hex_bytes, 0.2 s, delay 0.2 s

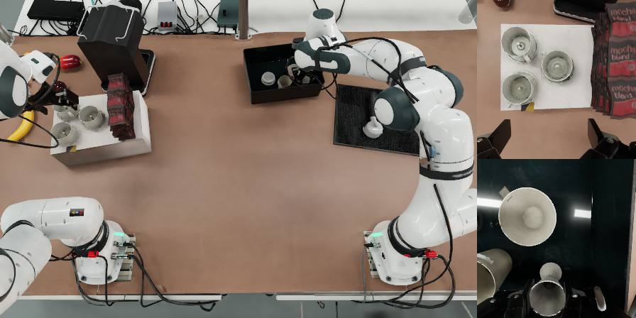R 277 1119 852, 1 100 -3, 99 0 14, 39. L -570 842 538, -3 98 17, 99 0 16, 89. Camera 1187, -1 92 40, 100 1 0

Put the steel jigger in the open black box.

8008007FA800800800FEF800800800800800800000
